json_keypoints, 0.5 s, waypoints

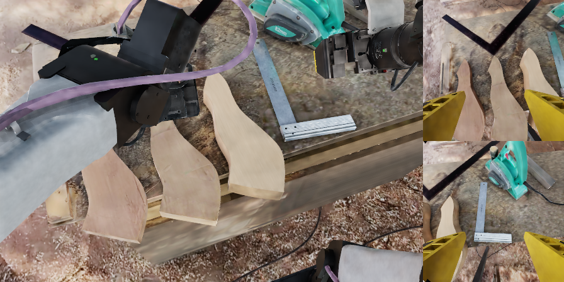R 320 -380 198, 63 -6 -77, -9 -100 0, 94. L 353 -30 177, 62 -5 -78, -11 -99 -3, 93. Camera 29 -23 595, 45 -17 -87, -32 -95 1
{"right": {"points": [243.9, -372.5, 290.8, 325.3, -323.1, 198.0, 314.5, -437.0, 198.4]}, "left": {"points": [278.2, -24.8, 271.5, 346.3, -86.6, 175.7, 358.9, 26.1, 179.3]}}

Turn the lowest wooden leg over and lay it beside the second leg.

{"right": {"points": [244.2, -372.5, 290.8, 325.4, -323.1, 197.8, 314.5, -437.0, 198.2]}, "left": {"points": [242.9, -11.0, 285.2, 308.5, -79.9, 192.4, 327.4, 32.9, 192.5]}}
